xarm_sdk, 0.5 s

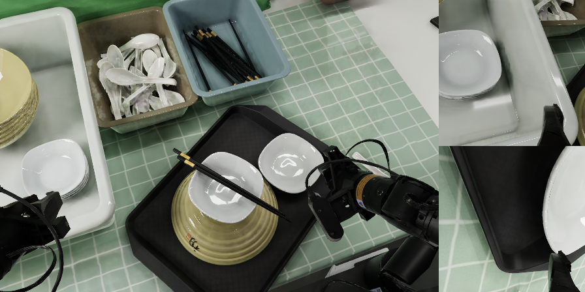R 194 -259 92, 56 1 -83, 79 30 54, 29. L 237 207 252, 69 -34 -63, -25 -94 23, 29. Camera 7 21 749, 43 -14 -89, -31 -95 0
right.set_servo_cartesian([193.8, -259.4, 91.8, 147.1, 9.2, 105.1])
right.set_gripper_position(246)
left.set_servo_cartesian([237.0, 206.6, 252.4, 160.3, -47.7, -0.3])
left.set_gripper_position(246)

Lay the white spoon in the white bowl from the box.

right.set_servo_cartesian([191.3, -301.5, 97.6, 153.2, 0.4, 85.4])
right.set_gripper_position(254)
left.set_servo_cartesian([237.0, 206.6, 252.4, 160.3, -47.7, -0.2])
left.set_gripper_position(253)
